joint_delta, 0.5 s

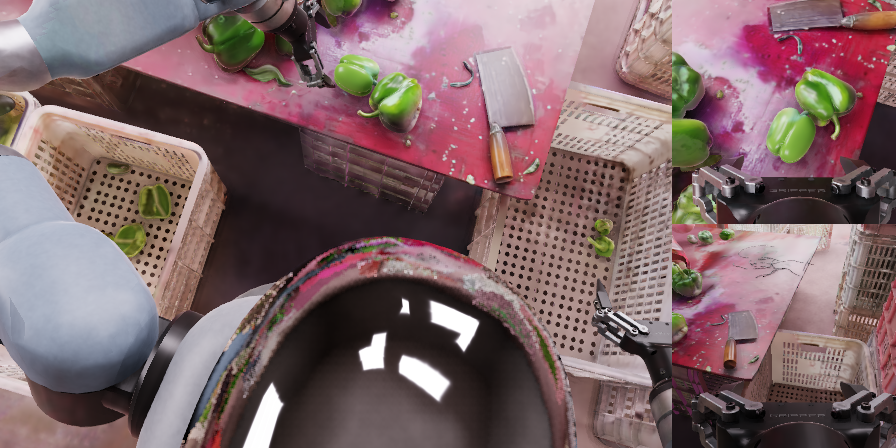R joints -111 77 71 136 17 -32 -39, 294 -325 565, 77 22 -60, 28 -96 0, 104. L joints -1 -33 47 -91 -36 40 40, 501 197 464, 18 -39 -90, -90 -43 0, 104. Camera 63 26 1431, 18 7 -98, 35 -94 0

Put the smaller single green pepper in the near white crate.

L453490559515477485491500
